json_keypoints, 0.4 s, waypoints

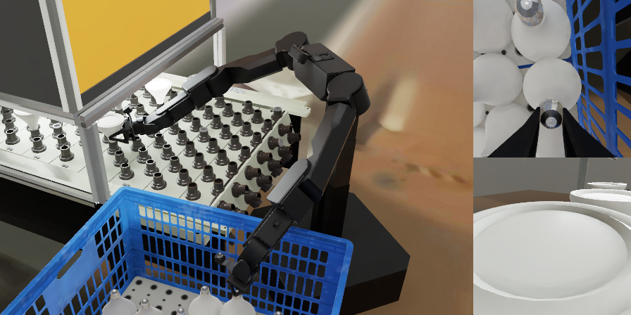R 751 -335 84, 99 -11 -11, -11 -99 0, 70. L 500 458 -110, 18 -18 -97, -79 -62 -3, 23. Camera 880 1477 1156, -29 -77 -56, -94 35 0
{"right": {"points": [632.7, -321.5, 97.2, 756.3, -290.5, 84.2, 746.2, -379.4, 84.0]}, "left": {"points": [478.4, 480.4, 6.1, 482.7, 445.0, -110.5, 516.6, 471.7, -109.4]}}

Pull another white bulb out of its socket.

{"right": {"points": [633.0, -320.9, 96.4, 756.3, -292.7, 84.5, 747.0, -375.3, 83.9]}, "left": {"points": [476.5, 480.0, 6.3, 483.7, 448.0, -110.5, 511.9, 470.1, -109.3]}}
